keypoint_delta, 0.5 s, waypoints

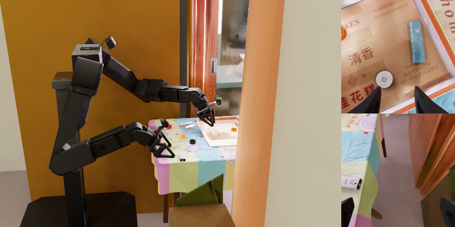R -1 689 1440, 82 56 12, 14 0 -99, 99. L 213 708 1801, 51 85 -15, -28 0 -96, 39. Camera 791, 0 34 94, 100 0 0

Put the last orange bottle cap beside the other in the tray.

R500500500 L391531463528456456541467460
